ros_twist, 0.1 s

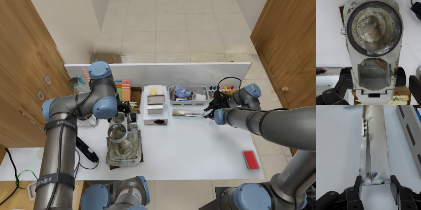R 479 -228 63, 8 58 -81, 99 -15 -1, 43. L 358 254 254, 0 1 -100, 1 100 1, 88. Camera -93 48 1008, 56 1 -83, -1 -100 -2

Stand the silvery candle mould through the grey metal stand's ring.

right_twist: {linear: {x: -0.148, y: 0.015, z: 0.225}, angular: {x: -1.06, y: 0.20, z: -0.16}}
right_gripper: {position: 0.003}
left_twist: {linear: {x: 0.107, y: 0.177, z: 0.083}, angular: {x: 0.00, y: 0.00, z: 0.00}}
left_gripper: {position: 0.088}
